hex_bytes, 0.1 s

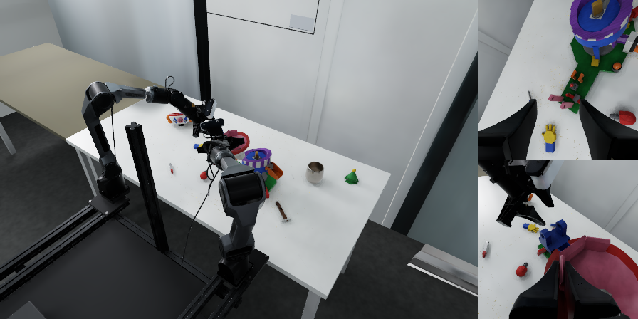R -58 689 941, 2 47 88, 98 -20 9, 5. L -107 742 1114, 60 76 24, -17 41 -89, 51. Camera 948, 0 63 77, 100 -1 0

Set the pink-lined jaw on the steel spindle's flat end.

85C8368027D07DB833FFF7C57E583988E82F7F580E
